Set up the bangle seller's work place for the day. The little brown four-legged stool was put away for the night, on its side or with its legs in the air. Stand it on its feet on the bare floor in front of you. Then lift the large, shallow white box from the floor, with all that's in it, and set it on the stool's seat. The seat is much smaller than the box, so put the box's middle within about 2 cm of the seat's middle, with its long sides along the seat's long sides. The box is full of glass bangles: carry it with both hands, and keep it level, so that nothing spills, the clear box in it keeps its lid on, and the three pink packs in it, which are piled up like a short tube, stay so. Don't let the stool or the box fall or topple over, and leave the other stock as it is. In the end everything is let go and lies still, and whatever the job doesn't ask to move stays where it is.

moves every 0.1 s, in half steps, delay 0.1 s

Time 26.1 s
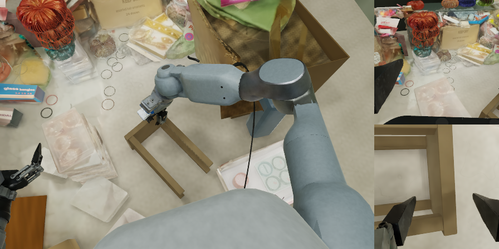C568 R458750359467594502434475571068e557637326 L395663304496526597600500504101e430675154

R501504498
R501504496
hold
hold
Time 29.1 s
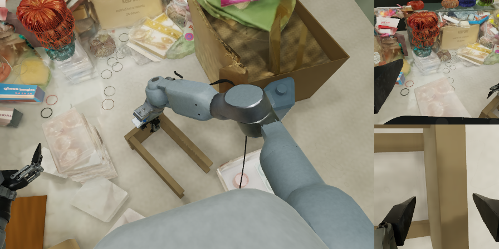C568 R451771359470595499433480571068e539653318 L395663304496526597600500504101e430675154

hold
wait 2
R500500500500500500460
R500500500500500500460
R500500500500500500460
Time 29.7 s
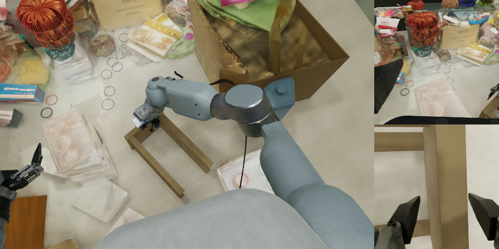C568 R451771359470596499433480571039e539653318 L395663304496526597600500504101e430675154

R500500500500500500460
R500500500500500500468
R500500500500500500468
R500500500500500500468
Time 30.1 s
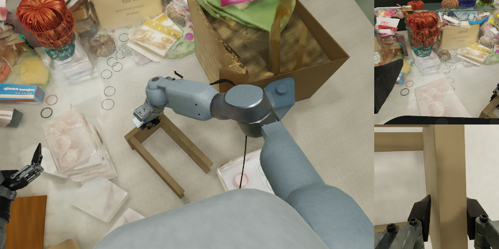C568 R451771359470596499433480571032e540652319 L395663304496526597600500504101e430675154

R500478500
R500454500
R495424503
R486402504501498502470
R481394507501498504472
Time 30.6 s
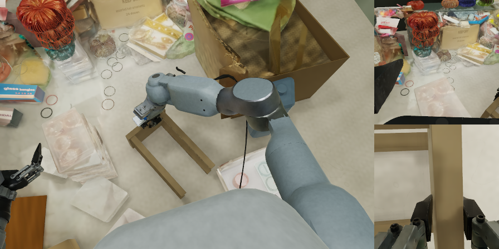C568 R454762358473596498432482571025e545648322 L395663304496526597600500504101e430675154

R479396506501500504475e533464516
R484434506501500504477e521484508
R485468500501500504477
R488488499501498502477
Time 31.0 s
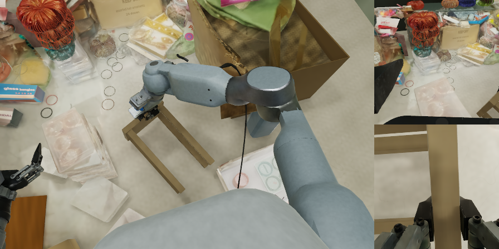C568 R452750359471596499433480571023e550643324 L395663304496526597600500504101e430675154

R492490500
R493490502
R491490502
R493492502
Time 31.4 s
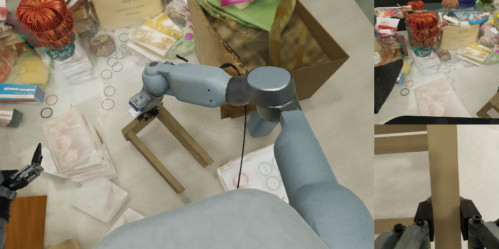C568 R452749359471596499432480571023e550642324 L395663304496526597600500504101e430675154

R494494500
R496496501
R496498499
hold
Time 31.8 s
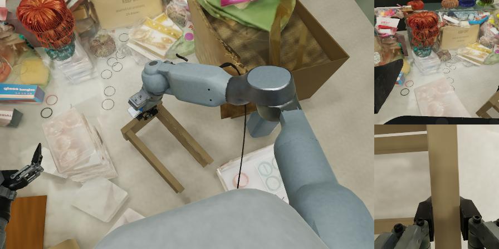C568 R451749359471596499432480571023e550642324 L395663304496526597600500504101e430675154

hold
hold
R502476501505502506490
R506452502510502509490
R514422502518500518490
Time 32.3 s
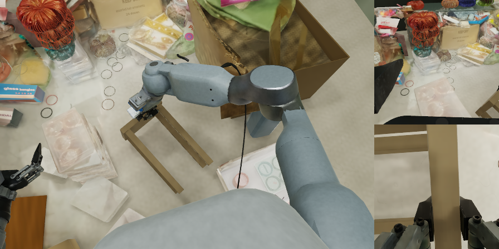C568 R452745359468595502434476571023e556640325 L395663304496526597600500504101e430675154

R519404499524500524490
R524404490528500527490
R520412481528498527490
R516424473528498527490e603508468
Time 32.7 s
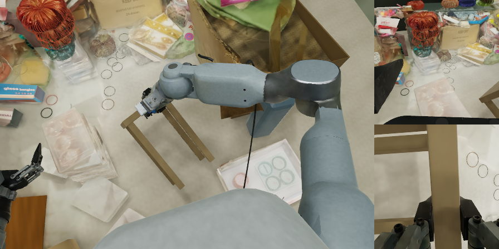C568 R458725359451584523442449564023e579637322 L395663304496526597600500504101e430675154

R516434473530498527490e595518461
R515446471529500529490
R513452468528500527490
R511458470528500527490
